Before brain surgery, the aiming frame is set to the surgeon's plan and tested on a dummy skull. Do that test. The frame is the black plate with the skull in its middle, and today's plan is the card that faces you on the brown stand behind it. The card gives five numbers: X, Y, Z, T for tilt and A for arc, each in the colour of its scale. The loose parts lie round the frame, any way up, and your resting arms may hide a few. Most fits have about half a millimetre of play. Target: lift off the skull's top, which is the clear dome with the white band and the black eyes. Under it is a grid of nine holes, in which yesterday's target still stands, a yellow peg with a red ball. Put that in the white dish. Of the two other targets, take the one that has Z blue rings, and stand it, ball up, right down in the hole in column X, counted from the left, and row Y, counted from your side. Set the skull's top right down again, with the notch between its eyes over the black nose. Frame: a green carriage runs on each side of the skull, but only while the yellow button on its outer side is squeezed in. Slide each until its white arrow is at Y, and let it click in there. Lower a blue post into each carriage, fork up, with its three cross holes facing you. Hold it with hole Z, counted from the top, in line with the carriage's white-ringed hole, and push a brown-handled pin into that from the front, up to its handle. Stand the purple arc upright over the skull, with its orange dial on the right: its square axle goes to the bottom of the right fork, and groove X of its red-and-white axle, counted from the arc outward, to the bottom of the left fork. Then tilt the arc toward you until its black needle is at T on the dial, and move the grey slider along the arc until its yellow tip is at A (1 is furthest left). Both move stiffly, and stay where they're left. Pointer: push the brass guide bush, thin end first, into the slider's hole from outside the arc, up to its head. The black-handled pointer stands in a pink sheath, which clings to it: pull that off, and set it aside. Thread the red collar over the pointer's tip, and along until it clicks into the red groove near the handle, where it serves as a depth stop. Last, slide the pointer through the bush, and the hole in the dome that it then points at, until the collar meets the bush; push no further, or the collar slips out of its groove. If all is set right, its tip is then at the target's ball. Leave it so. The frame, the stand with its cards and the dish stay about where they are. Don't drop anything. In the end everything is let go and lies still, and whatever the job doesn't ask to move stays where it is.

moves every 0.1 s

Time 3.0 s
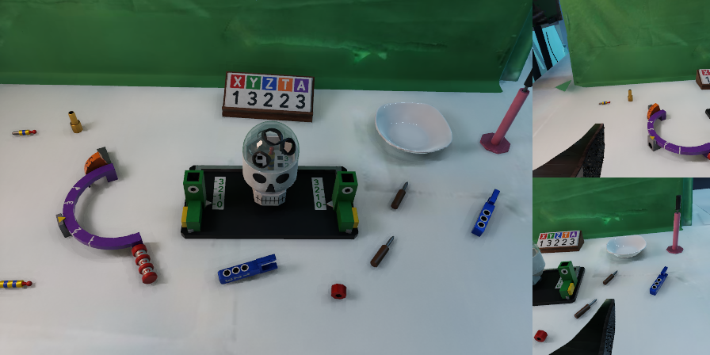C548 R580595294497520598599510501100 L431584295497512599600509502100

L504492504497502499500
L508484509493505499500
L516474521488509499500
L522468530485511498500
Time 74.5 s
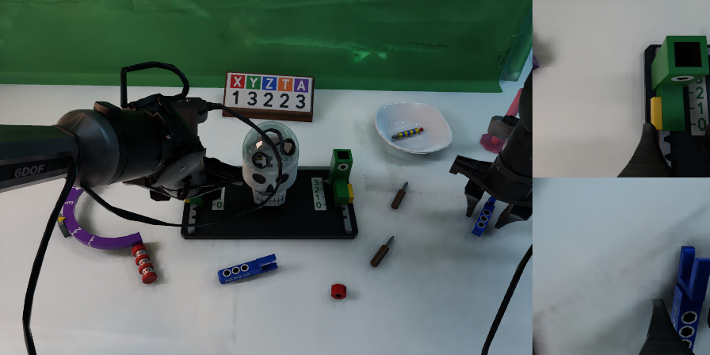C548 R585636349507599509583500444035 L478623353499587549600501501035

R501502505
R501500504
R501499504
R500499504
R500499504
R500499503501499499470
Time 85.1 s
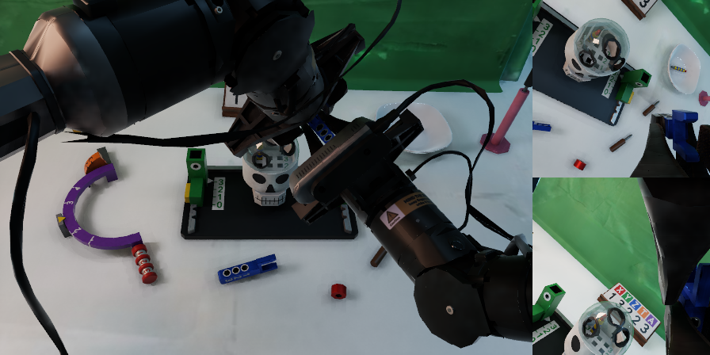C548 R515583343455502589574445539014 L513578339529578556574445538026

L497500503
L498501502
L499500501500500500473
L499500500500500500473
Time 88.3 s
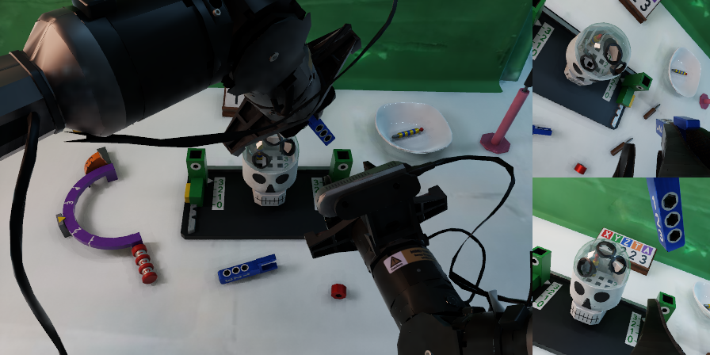C548 R527600338483521596594475522041 L512578340528577557574445538008

R514531498488517511500
R514532496488517511500
R515532493489518510500
R515533491490518510500
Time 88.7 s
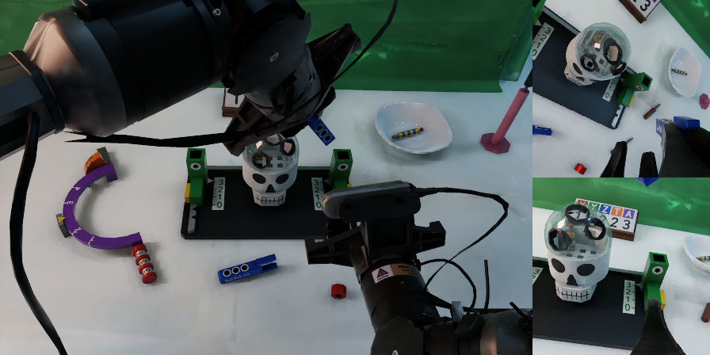C548 R532611336499532595599487505041 L512578340528577557574445538008

R516533489490519509500
R516533487490519509500
R515531485491519508500
R514527485493517506500
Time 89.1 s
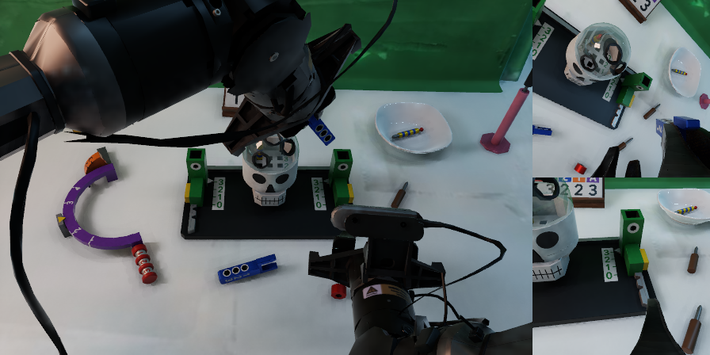C548 R536621331515542589599496485041 L512578340528577557574445538008

R512522486495514505500
R508514491497509503500
R506511492498507503500
R506510493498506502500
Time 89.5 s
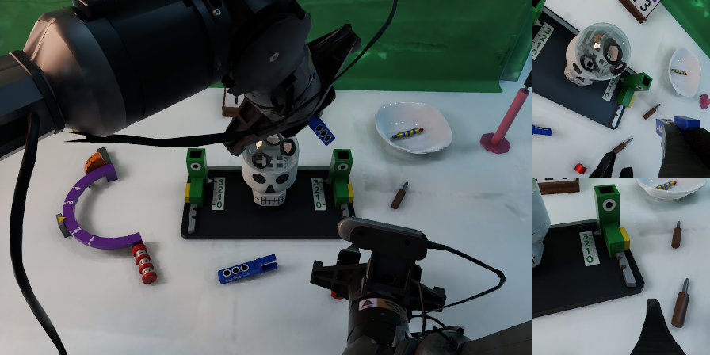C548 R539626328523546586597499474041 L512578340528577557574445538008

R506510492498506502500
R505509493498506501500
R505508494498505501500
R504508494498505501500
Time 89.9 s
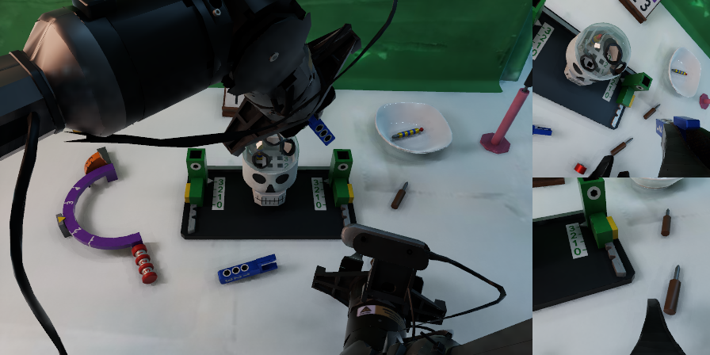C548 R540628326528548583595500468041 L512578340528577557574445538008

R505508494498505502500
R504508494499504502500
R503505496499503501500
R502504497
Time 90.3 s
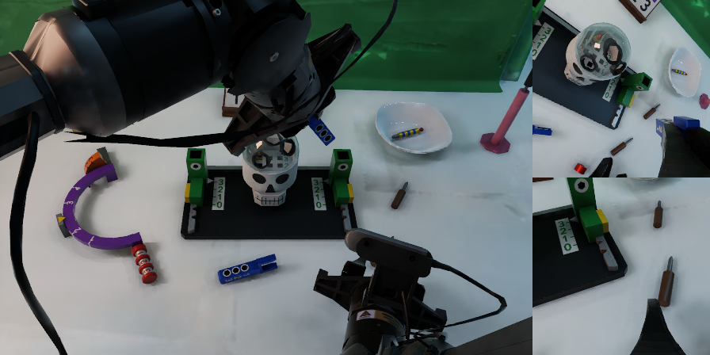C548 R541630325530550581593501464041 L512578340528577557574445538008

R501502498
R501502498
hold
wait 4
R504506508
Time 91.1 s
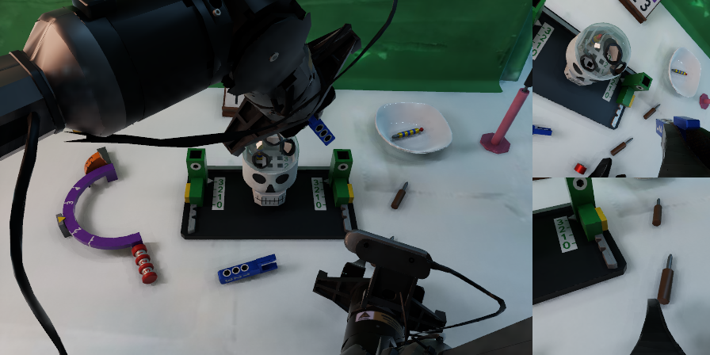C548 R541631325531550581593501464041 L512578340528577557574445538008

R507511516
R507513520
R505512522
R501509518
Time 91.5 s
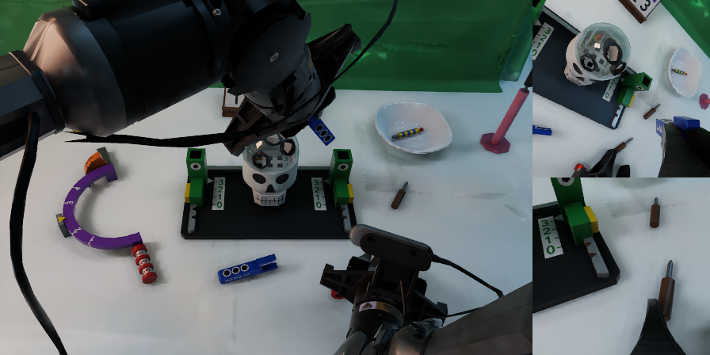C548 R545634329533550580593499463041 L512578340528577557574445538008

R500507514
R498504509
R497502506
R497501504
